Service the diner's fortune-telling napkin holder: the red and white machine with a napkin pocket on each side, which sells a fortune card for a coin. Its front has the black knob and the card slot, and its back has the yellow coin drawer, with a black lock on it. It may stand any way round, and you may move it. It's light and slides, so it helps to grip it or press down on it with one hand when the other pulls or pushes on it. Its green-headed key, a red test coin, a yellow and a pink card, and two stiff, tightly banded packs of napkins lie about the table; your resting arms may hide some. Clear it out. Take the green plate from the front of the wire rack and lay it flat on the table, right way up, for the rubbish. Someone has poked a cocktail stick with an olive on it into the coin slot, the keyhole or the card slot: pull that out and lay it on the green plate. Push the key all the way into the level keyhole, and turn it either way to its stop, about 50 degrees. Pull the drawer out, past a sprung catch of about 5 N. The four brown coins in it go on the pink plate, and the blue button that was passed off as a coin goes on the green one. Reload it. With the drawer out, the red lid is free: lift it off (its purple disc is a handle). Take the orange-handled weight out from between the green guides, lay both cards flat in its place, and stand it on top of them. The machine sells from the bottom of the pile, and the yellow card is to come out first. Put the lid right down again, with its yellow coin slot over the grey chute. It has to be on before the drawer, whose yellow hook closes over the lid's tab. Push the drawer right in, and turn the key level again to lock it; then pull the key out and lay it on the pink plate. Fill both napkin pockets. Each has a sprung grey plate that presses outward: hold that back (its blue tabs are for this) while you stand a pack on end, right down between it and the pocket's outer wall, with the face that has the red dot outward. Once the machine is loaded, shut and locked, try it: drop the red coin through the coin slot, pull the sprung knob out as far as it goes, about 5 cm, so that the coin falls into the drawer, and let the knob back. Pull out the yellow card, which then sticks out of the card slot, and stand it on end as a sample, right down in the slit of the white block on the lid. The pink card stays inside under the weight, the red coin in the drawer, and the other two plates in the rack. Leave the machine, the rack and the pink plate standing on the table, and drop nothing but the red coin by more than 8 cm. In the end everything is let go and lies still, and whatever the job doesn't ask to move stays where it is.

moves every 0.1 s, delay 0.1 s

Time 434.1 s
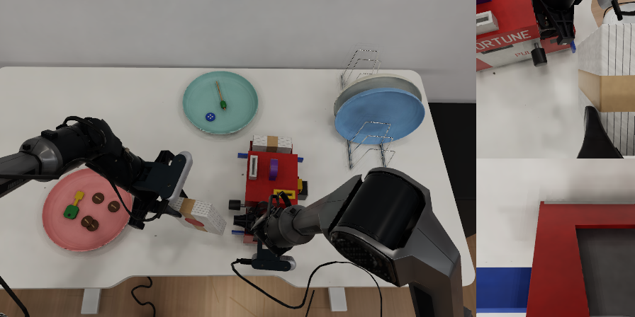C564 R523709315501591541400498507034 L479671309551585486471501404028

hold
R500500500500500500500
hold
R500499500
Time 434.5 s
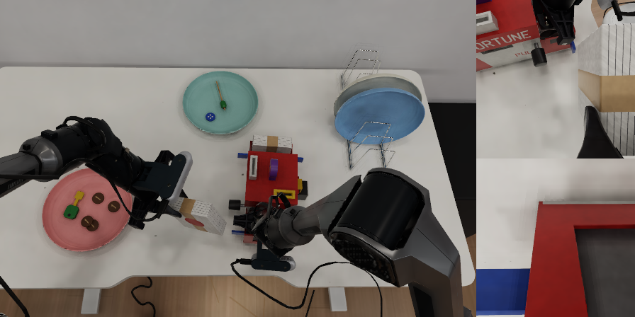C564 R522709315501591541400498507034 L479671309551585486471501404028

R500498499
R500497499
R500498499
R500498499
R501497499
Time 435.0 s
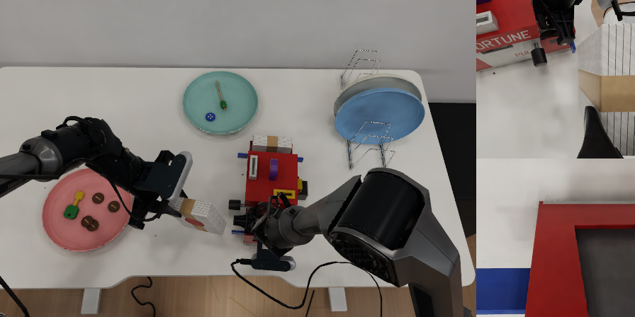C564 R522709315501591541400498507034 L479671309551585486471501404028

R501497499
R501498499
R501498499
R501498499
R501498499
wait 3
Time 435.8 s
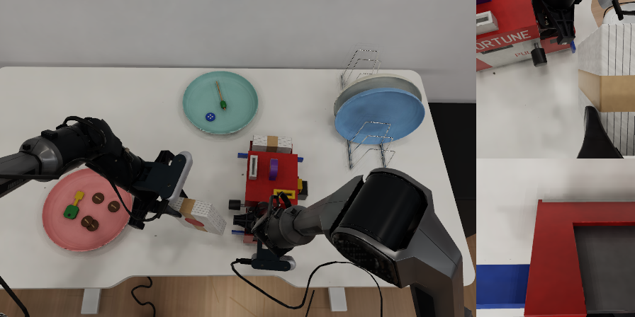C564 R522708315501591541400498507034 L479671309551585486471501404028

hold
hold
hold
R500501500
hold
R500502500499500500500
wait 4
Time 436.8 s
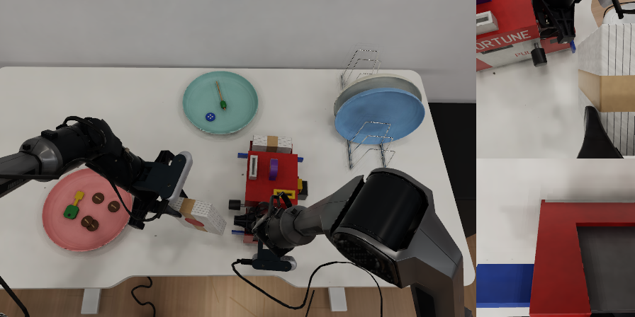C564 R523709315501591541400498507034 L479671309551585486471501404028

hold
hold
hold
hold
hold
hold
hold
hold
R500501500
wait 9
R500501500
hold
hold
hold
hold
hold
hold
hold
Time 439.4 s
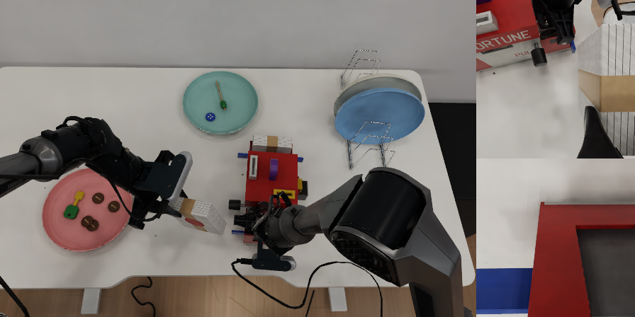C564 R523709315501591541400498507034 L479671309551585486471501404028

hold
R500500500500500500488
R500500500500500500488
R500500500500500500494
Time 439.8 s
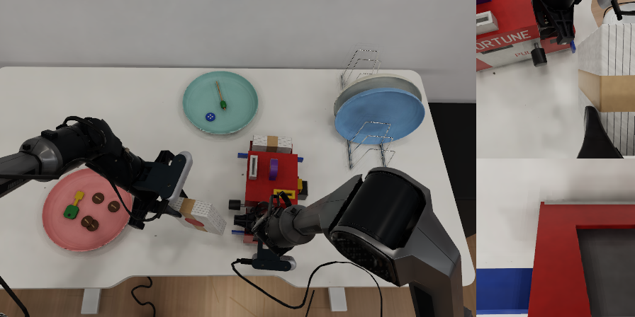C564 R523709315501591541400498507027 L479671309551585486471501404028

hold
hold
hold
R500500500500500500506
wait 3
R499499500
R499499499
R499498499
R499498499
R499497499
R499497499
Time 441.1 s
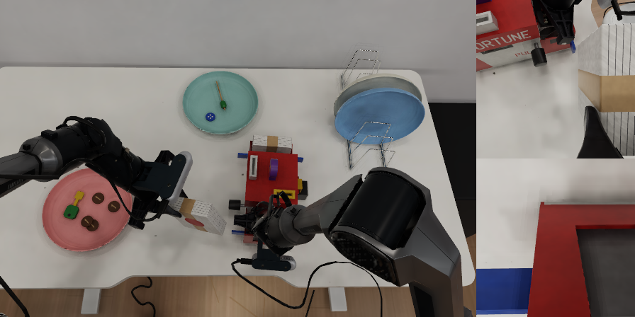C564 R523709315501591541400498507027 L479671309551585486471501404028

R500497499
R500497499
R500497499
R500497500
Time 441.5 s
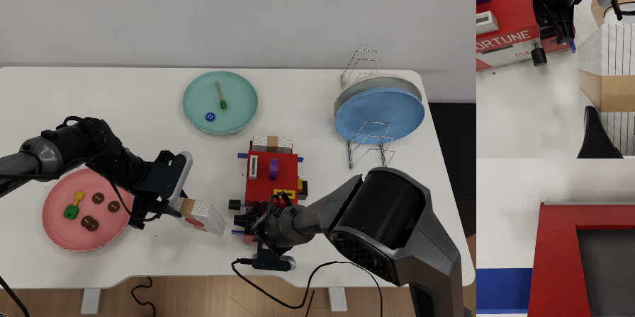C564 R523709315501591540400498507027 L479671309551585486471501404028

R500497500
R500498500
hold
hold
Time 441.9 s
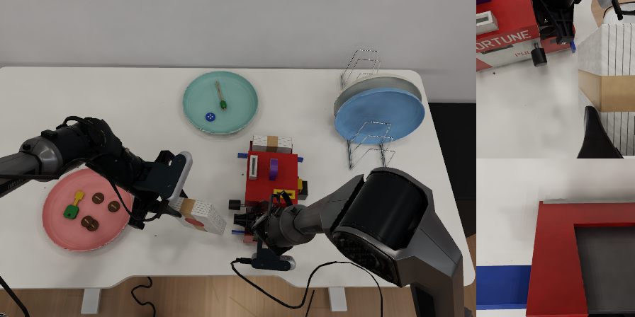C564 R523709315501591540400498508027 L479671309551585486471501404028

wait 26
R500497499
R500495498
R500493497
R500493496
R500493495
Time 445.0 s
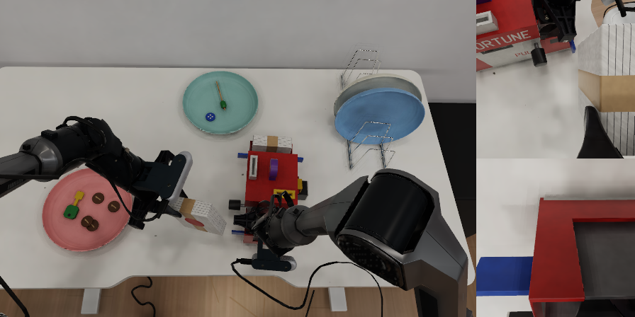C564 R522707315501591541400498507027 L479671309551585486471501404028

R500492495
R500490494
R501488493
R501487493
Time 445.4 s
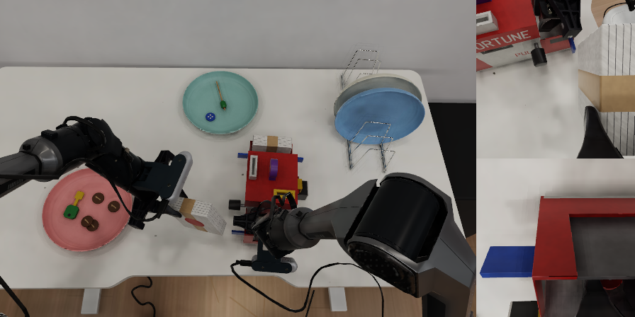C564 R522704313501591541400498507027 L479671309551585486471501404028

R500486493
R500486493
R500486492
R501486493
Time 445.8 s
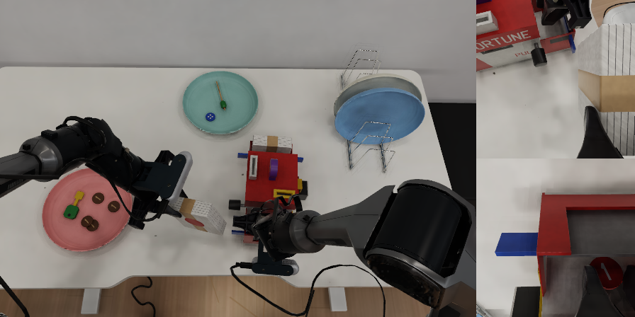C564 R522698311501591541400498507027 L479671309551585486471501404028

R501486494
R501486495
R500486496
R500485496
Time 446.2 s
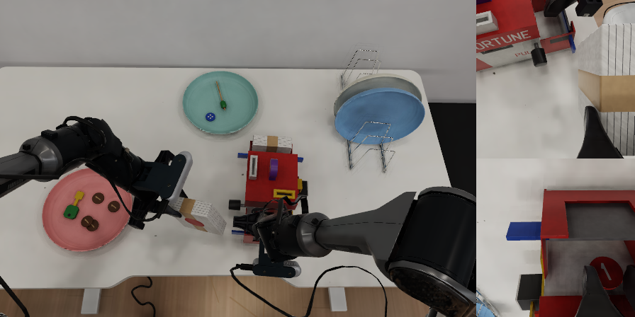C564 R522693310501591541400498507027 L479671309551585486471501404028

R500485496
R499484497
R498484497
R497489499
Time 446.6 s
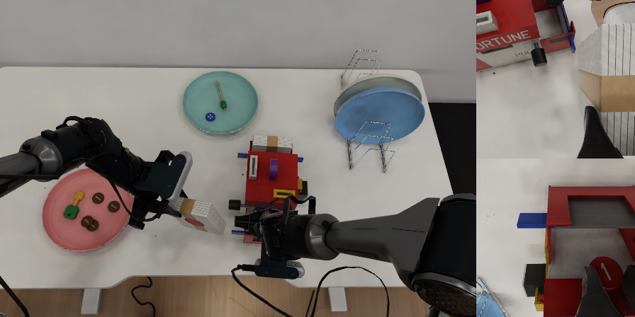C564 R523688308502591541400499508027 L479671309551585486471501404028

R496494500
R495497501
R495497502
R495498502
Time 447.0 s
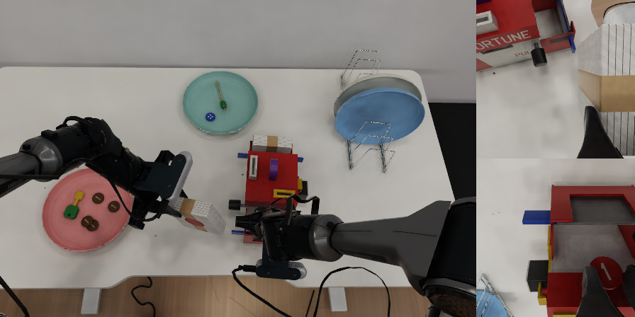C564 R523687308503591541400499508027 L479671309551585486471501404028

R495498502
R496498501
R498499501
hold
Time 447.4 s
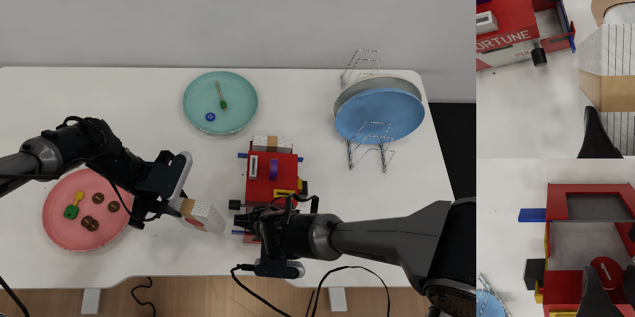C564 R522686308502591541400498508027 L479671309551585486471501404028

hold
hold
R509500488
R517501476499501501500
R525503466
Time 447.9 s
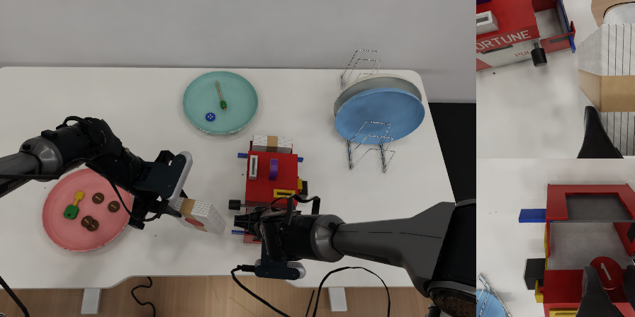C564 R524686305501591541400498508027 L479671309551585486471501404028

R519504475
R519504475499501502500
R521503471499501503500
R523504468498502503500
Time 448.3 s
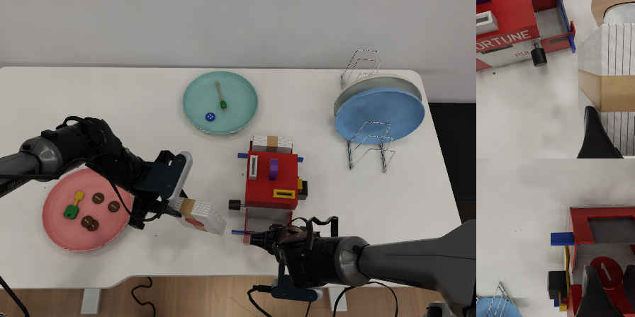C564 R531686296501592540401496510027 L479671309551585486471501404028

R523505470497504505500
R521505472497506507500
R515506480496509510500
R509507488495511512500
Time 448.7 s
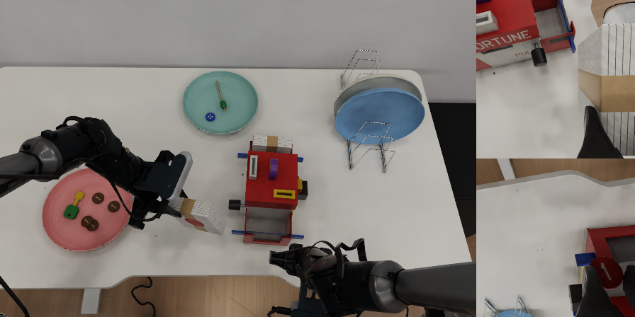C564 R538687287497593538402490517027 L479671309551585486471501404028

R502506497493513514500
R499506503492515516500
R497505505492515517500
R497504504492515517500
